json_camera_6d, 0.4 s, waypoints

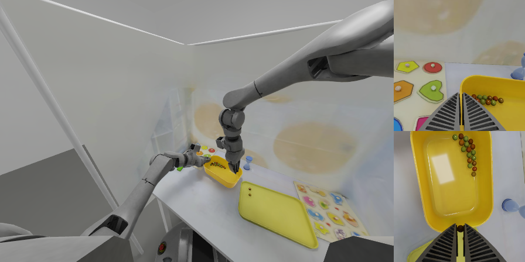R 216 223 616, 24 82 52, 73 -50 46, 11. L 88 200 784, 66 17 73, 71 17 -68, 4. Base. Camera 592, 0 -89 -46
{"right": {"position": [0.216, 0.223, 0.616], "rotation": [-0.638, -0.271, 0.720, 0.732, -0.504, 0.459], "gripper": 0.011}, "left": {"position": [0.088, 0.200, 0.784], "rotation": [0.237, -0.972, 0.012, 0.713, 0.165, -0.682], "gripper": 0.004}, "base": [0.000, 0.000, 0.000]}

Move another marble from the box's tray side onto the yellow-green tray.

{"right": {"position": [0.224, 0.215, 0.593], "rotation": [-0.642, -0.262, 0.721, 0.726, -0.510, 0.461], "gripper": 0.007}, "left": {"position": [0.088, 0.200, 0.784], "rotation": [0.237, -0.971, 0.013, 0.713, 0.164, -0.682], "gripper": 0.000}, "base": [0.000, 0.000, 0.000]}
